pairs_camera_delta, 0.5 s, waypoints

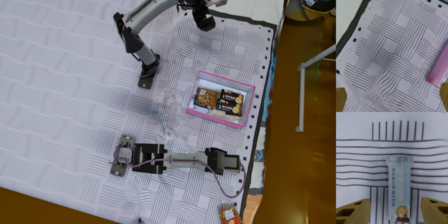R 245 237 1010, 38 24 89, -20 96 -18, 52. L 156 -392 869, 50 4 87, 26 94 -19, 94. Camera 1097, 0 -20 -98

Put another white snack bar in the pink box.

R: position x=+2 y=+16 z=+49 rotation rx=+0.1 ry=-3.1 rz=+1.0 grip=-10 | L: position x=+0 y=+0 z=+0
